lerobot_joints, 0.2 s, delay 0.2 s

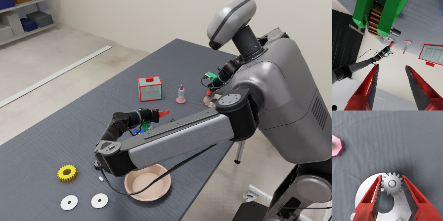R joints 0 107 -43 -71 -73 95, 326 -390 31, 47 -14 -87, -27 -96 1, 42. L joints -16 138 -80 -54 39 -110, 379 48 164, -20 -93 -32, 95 -10 -30, 55. Camera -140 808 906, 42 -66 -63, -84 -54 0
{"right_j1.pos": 0.3, "right_j2.pos": 106.8, "right_j3.pos": -43.3, "right_j4.pos": -70.6, "right_j5.pos": -73.3, "right_j6.pos": 94.9, "right_grip.pos": 47, "left_j1.pos": -16.2, "left_j2.pos": 138.4, "left_j3.pos": -80.4, "left_j4.pos": -54.5, "left_j5.pos": 38.7, "left_j6.pos": -109.7, "left_grip.pos": 61}

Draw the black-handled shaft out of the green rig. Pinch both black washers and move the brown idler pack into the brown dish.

{"right_j1.pos": 0.5, "right_j2.pos": 107.0, "right_j3.pos": -43.3, "right_j4.pos": -70.4, "right_j5.pos": -73.7, "right_j6.pos": 95.2, "right_grip.pos": 62, "left_j1.pos": -16.2, "left_j2.pos": 138.4, "left_j3.pos": -80.4, "left_j4.pos": -54.5, "left_j5.pos": 38.7, "left_j6.pos": -109.7, "left_grip.pos": 62}
